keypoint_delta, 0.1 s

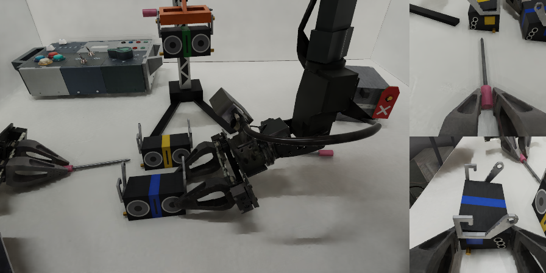R -40 291 251, -92 35 -20, -16 13 98, 54. L -259 303 311, 89 41 21, 23 1 -97, 11. Camera 315, -1 61 79, 100 2 0

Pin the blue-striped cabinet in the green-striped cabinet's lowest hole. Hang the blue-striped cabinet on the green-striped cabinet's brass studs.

R500500500494505540507495460 L500488501499502504502502492
